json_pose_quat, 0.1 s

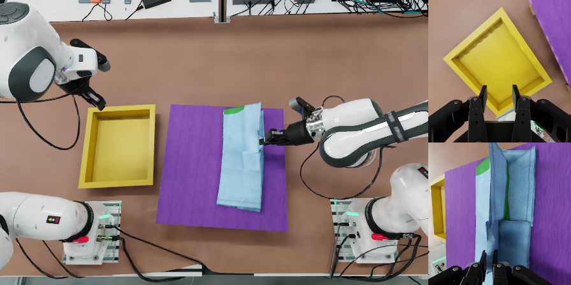R 248 -131 188, 5 71 -71, -2 -71 -71, 11. L 334 405 340, 0 0 -100, -59 -81 0, 40. Camera -42 23 1043, 32 2 -95, -1 -100 -3
{"right": {"position": [0.248, -0.131, 0.188], "rotation": [0.383, -0.923, 0.018, -0.017], "gripper": 0.011}, "left": {"position": [0.334, 0.405, 0.340], "rotation": [0.001, -0.951, 0.308, 0.001], "gripper": 0.040}}

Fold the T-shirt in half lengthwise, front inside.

{"right": {"position": [0.248, -0.131, 0.186], "rotation": [0.380, -0.925, 0.018, -0.016], "gripper": 0.000}, "left": {"rotation": [0.001, -0.952, 0.307, 0.002]}}
